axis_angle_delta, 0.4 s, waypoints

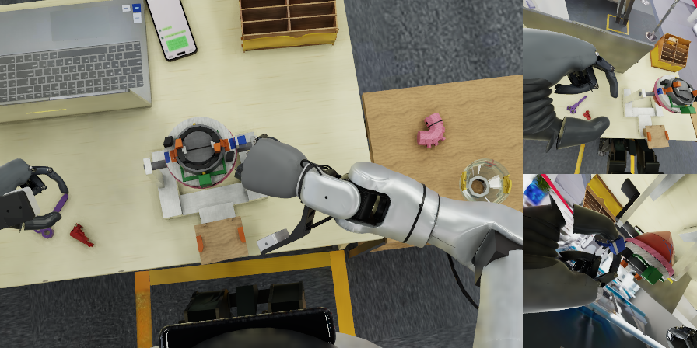R 353 -57 214, 51 24 -83, 40 79 47, 17, tips 65 99 109, 66 121 143, 46 91 76, 21 106 83, 1 113 79. L 332 262 264, -32 -71 -62, -94 29 16, 33, tips 59 -105 104, 57 -138 125, 32 -104 59, 13 -114 66, -8 -116 61. Camera 140 -43 1233, 20 -2 -98, -12 -99 0

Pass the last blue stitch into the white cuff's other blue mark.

right position: -0.5 8.2 5.9; rotation: 0.97 -0.15 -0.21 11.9; gripper: 0.0; thumb: 0.0 0.0 0.0; index: 0.0 0.0 0.0; middle: 0.0 0.0 0.0
left position: 2.7 -10.7 2.3; rotation: -0.93 0.17 -0.33 17.9; gripper: 3.7; thumb: 0.0 -0.1 -0.1; index: 0.0 0.0 0.0
